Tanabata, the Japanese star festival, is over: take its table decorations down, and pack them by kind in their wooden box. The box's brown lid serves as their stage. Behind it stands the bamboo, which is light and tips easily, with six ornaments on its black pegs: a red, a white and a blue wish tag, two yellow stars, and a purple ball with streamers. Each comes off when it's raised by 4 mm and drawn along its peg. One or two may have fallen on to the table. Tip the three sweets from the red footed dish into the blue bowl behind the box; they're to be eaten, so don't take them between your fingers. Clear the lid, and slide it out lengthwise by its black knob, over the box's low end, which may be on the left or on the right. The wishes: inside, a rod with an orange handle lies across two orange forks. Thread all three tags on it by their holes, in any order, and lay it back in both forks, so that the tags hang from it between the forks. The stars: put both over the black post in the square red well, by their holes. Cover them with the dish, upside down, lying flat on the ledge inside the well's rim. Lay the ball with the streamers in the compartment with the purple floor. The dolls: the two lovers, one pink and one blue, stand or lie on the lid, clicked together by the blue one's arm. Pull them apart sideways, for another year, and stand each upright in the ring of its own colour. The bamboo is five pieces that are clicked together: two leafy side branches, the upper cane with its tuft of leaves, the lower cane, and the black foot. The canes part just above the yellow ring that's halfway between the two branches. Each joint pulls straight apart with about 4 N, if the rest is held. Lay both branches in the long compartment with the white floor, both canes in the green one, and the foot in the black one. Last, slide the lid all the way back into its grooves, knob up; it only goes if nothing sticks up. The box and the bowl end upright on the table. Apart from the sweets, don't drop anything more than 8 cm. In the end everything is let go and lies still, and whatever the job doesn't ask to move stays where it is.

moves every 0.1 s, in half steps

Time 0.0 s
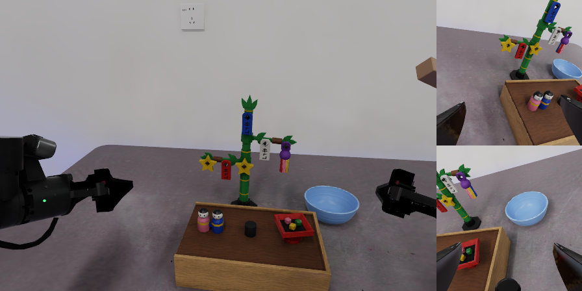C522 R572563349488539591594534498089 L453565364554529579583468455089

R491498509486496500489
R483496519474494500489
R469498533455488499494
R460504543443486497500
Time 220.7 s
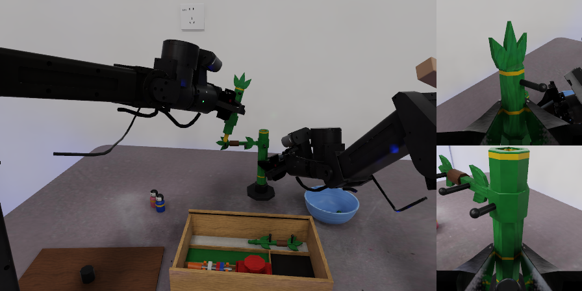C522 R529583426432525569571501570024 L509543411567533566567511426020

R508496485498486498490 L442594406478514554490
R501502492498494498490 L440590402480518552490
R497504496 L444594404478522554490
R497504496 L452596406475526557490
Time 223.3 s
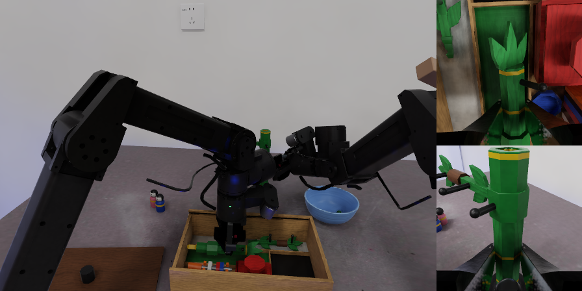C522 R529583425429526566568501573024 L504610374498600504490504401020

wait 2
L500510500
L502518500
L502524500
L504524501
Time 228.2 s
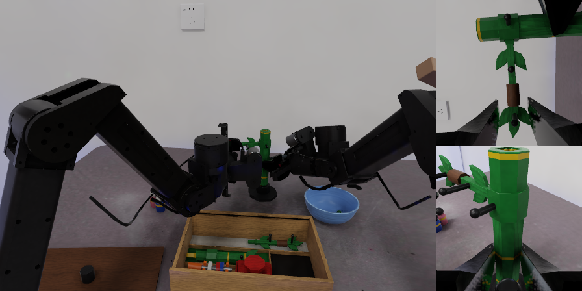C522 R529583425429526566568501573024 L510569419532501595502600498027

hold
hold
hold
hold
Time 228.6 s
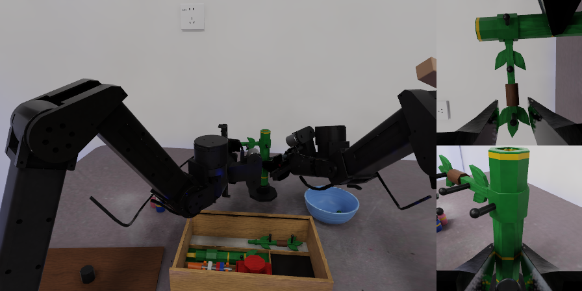C522 R529583425429526566568501573024 L510569419532501595502600499027

hold
hold
L505500519
L512500537
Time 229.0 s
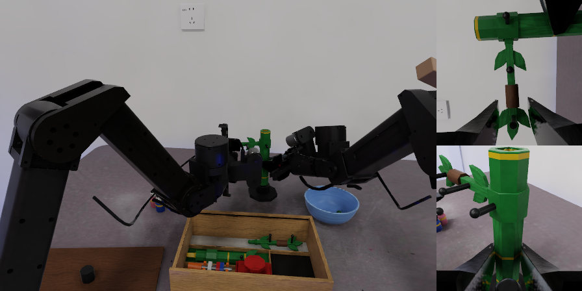C522 R529583425429526566568501573024 L510569421531500595502600499027

L512500537
L512500526
L508500515500502500481
L505500505500502500481
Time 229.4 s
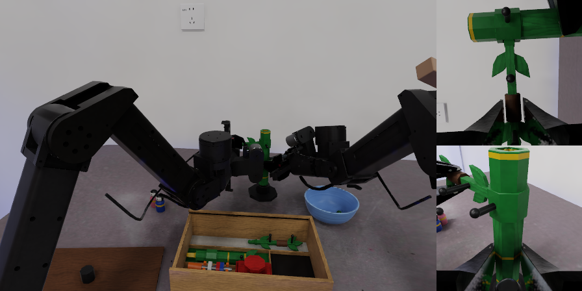C522 R529583425429526566568501573024 L511569426532500595502600499015

L502500502500502500490
L502500502500502500495
L502498502500502500495
L502498500500500500495
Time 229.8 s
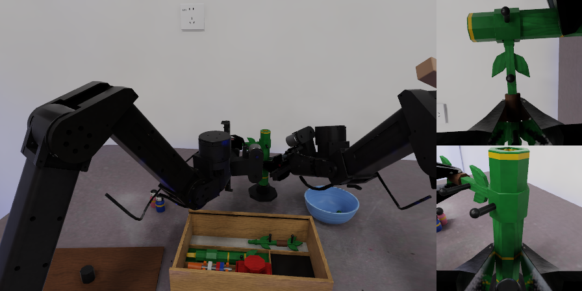C522 R529583425429526566568501573024 L512569426532500595502600499013

L496500501
R500500500500502500490 L488500500498496500490
L482500499
R502500502500504500490 L478500500498494500490
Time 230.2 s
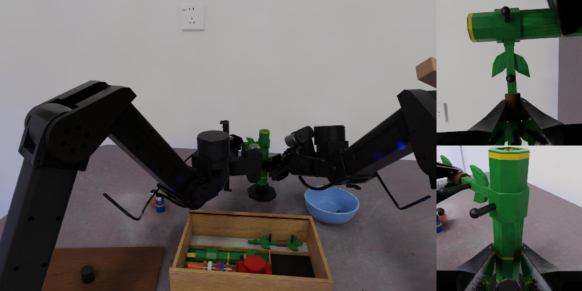C522 R529583424429526565568501574024 L511569425532501595502600499013

R505500503500506500490 L476500502500492500490
R509500505500508500490 L472500502500492500490
R509500505500510500490 L470500503500490500490
R509500507500510500490 L470500503498490500490
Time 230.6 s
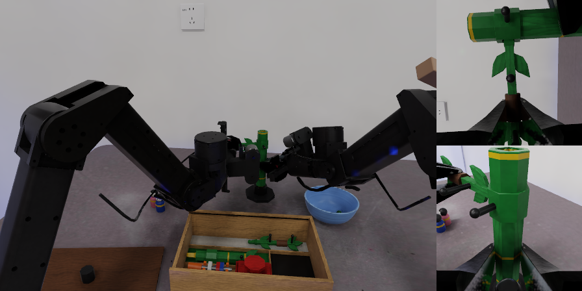C522 R527583423429526565568501574024 L509569424532500595502600499013

R511500508500510500490 L464500504498490500490
R513500508498510500490 L458502505498490500490
R511502506500504500490 L462502504500496500490
R489500492500488500490 L478498500500504500490
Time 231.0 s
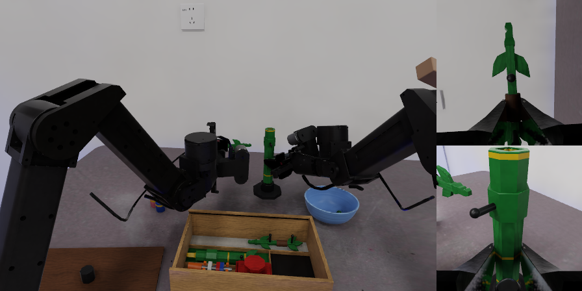C522 R532582426434526571574501568024 L502571426528502596501600498013

R473504486500482500490 L488492498502510498490
R482506491500484500490 L488492498502510498490
R489510494498490500490 L491494497502506498490
R491512493498492500490 L497492496
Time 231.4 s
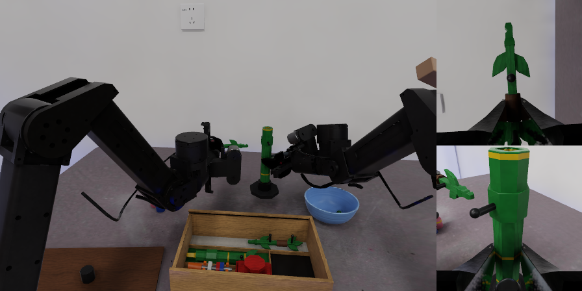C522 R531581426431525568570500572024 L500570426532502595501600498013

R489512494498494498490 L500492498
R489510494498494498490 L500494498
R491508495 L498492498
R493504497 L498494498
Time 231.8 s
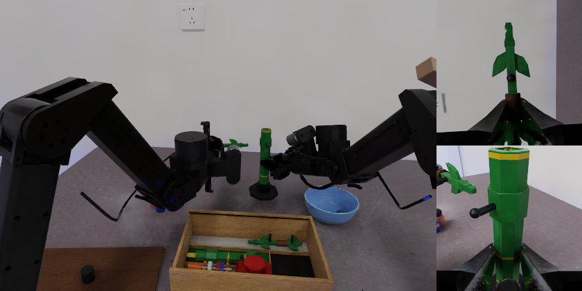C522 R530582425429525566569501573024 L500570426532501595501600498013

R496504499
R498500498
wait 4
L500504502486504504490
L498506502473508506490
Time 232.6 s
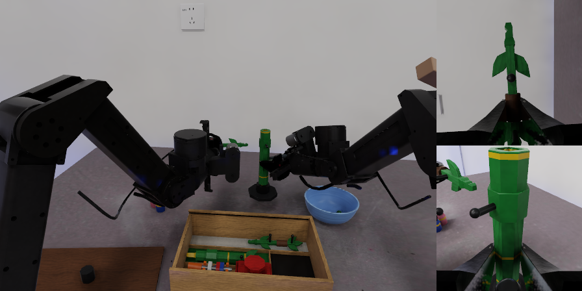C522 R529582425429526566568501573024 L500569426534506594500600494013

L504526489453514510490
L510550474437516512490
L518576450427514514490
L522590434424512516490
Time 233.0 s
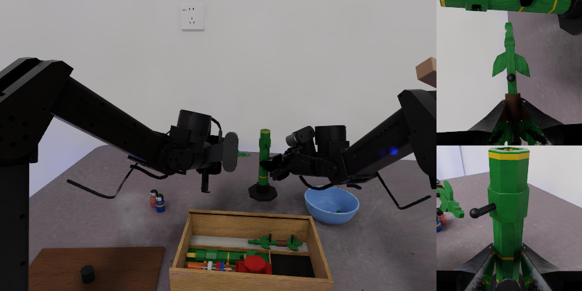C522 R529582425429526566568501573024 L502576421540541582493591458013

L514588413422508517490
L504578398422502519490
L485562385425496522490
L476550374425494524490
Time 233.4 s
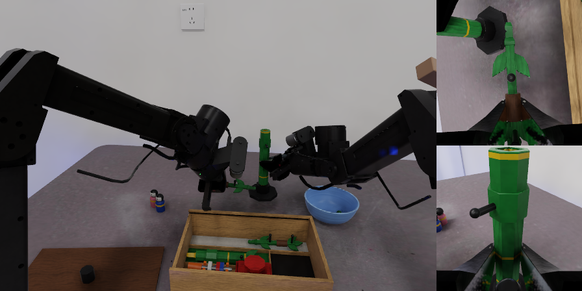C522 R529582425429526565568501573024 L502588403533578553484560422013

L466542388435492523490
L464538401447492521490
L475554445468496513490
L489568482483500507490
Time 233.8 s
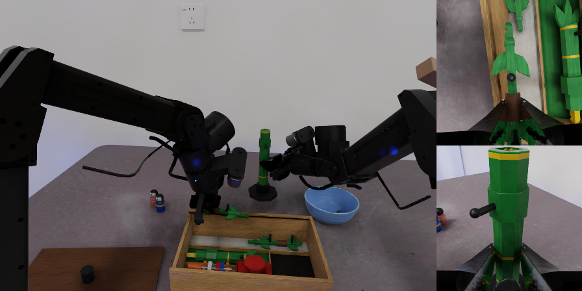C522 R529582425429526565568501573024 L497597389522593531483535408014

L497574505494500501490
L500568510
L503552508
L505542505
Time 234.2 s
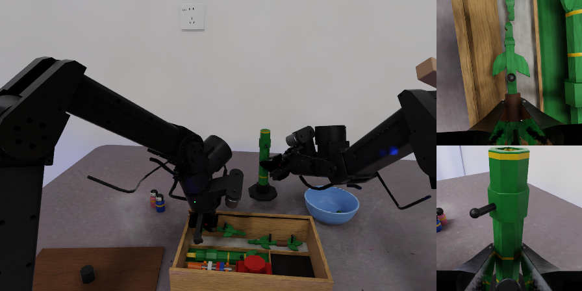C522 R529582425429526565568501573024 L496608390522593530485533407014

L504536501
L502534500
L502522498
L504510497
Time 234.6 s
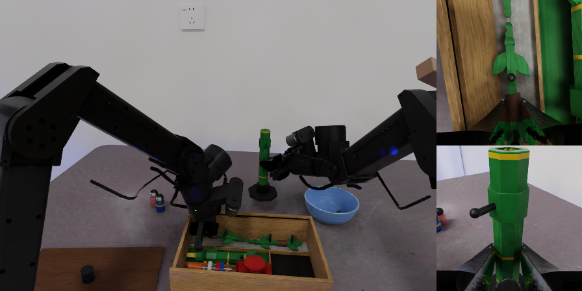C522 R529582425429526565568501573024 L496613391522593530485534407014

L501506496498504502514
L501506494496504503507
L501506494
L501504494
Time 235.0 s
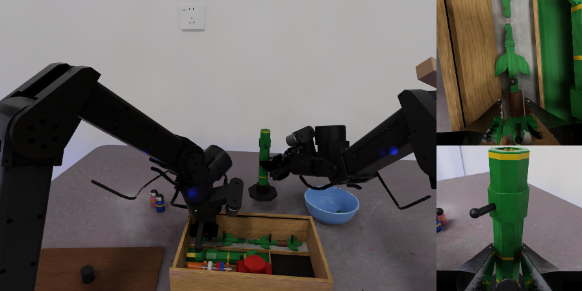C522 R529582425429526566568501573024 L496613390522593530484533407021

L501502496
hold
hold
L497484494
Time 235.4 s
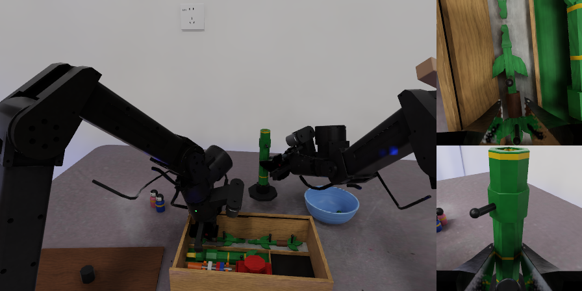C522 R529582425429526566568501573024 L496613390521593528483532407020

L492466489
L492446491
L497438496
L497448496
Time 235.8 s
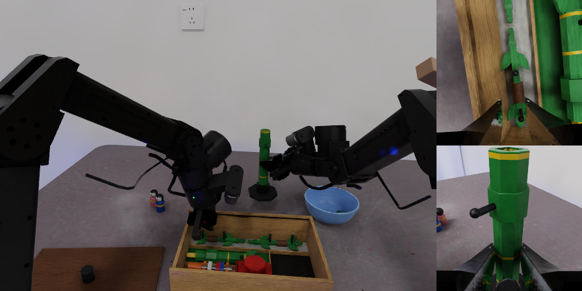C522 R529582425429526566568501573024 L496604389522593529483533407020

L495460495
L495480497
L498490498
hold
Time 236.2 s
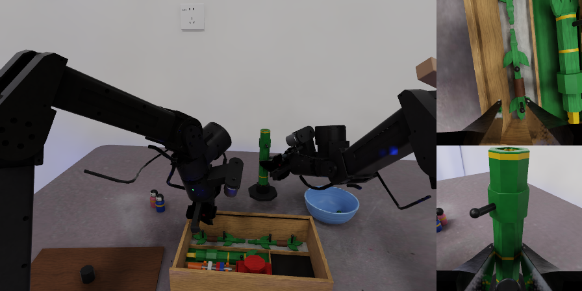C522 R529582425429526566568501573024 L495601388521594528482532407020

L500496500
L500496502
L500496502
L500496502
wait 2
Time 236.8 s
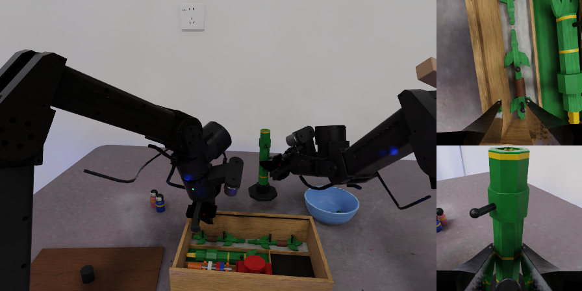C522 R529582425429526566568501573024 L495600389522593528482532407020

hold
hold
L480486491494498487526
L463472482488494474526
L476462492480492453515
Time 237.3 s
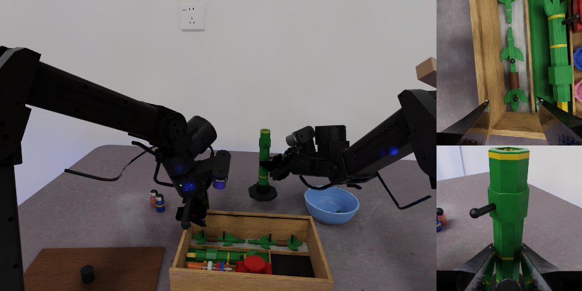C522 R529582425429526566568501573024 L491596387532592525489529405044

L497464507476492441500
L541474540473496433500
L572480571473498431500
L590490595478502441500
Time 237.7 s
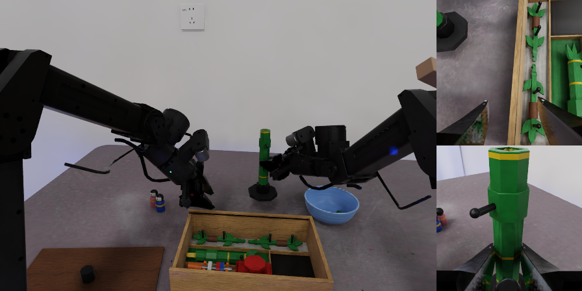C522 R529582425429526566568501573024 L496592395561578514502516401045

L593492598484504450500
L594500594488504461500
L592508591487502468500
L581518574488502476500
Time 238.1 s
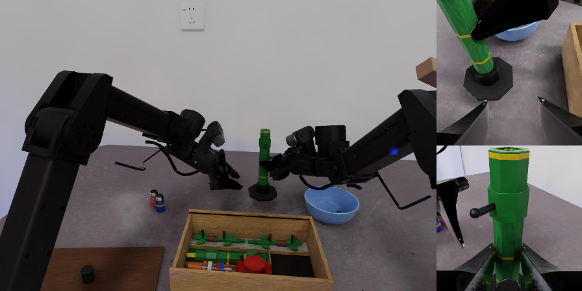C522 R529582425429526566568501573024 L514592415580559508504507400045

L570526556491504481500
L553526538492504487500
L541524526494504489500
L522516513495502495500
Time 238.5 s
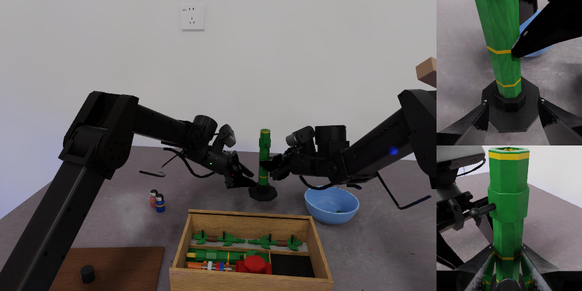C522 R529582425429526566568501573024 L525596424586551503503502400045

L511512502
L504508497
L502510498
L502510498
L502510498
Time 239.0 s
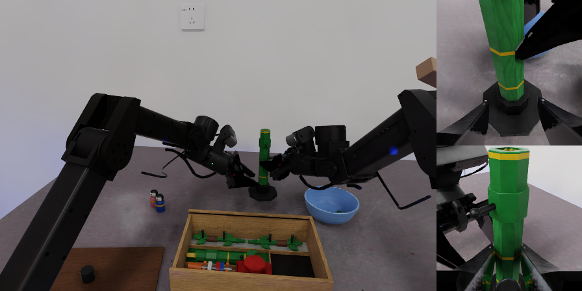C522 R529582425429526566568501573024 L525596425586550503502502400045

L502508498
L502506500
hold
hold
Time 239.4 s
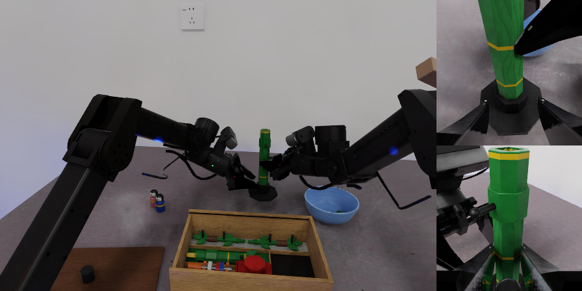C522 R529582425429526566568501573024 L526598424586550502502501400045

hold
hold
L516508501502500500500
L533520503504500499500
L535524501
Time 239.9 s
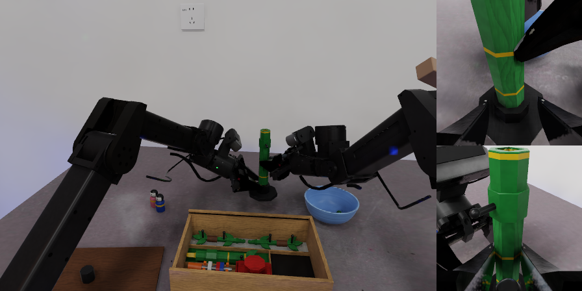C522 R529582425429526566568501573024 L530599424587550502501502400045

L525518504
L509508509502498500478
L503504508502498500478
L499504504500498502488
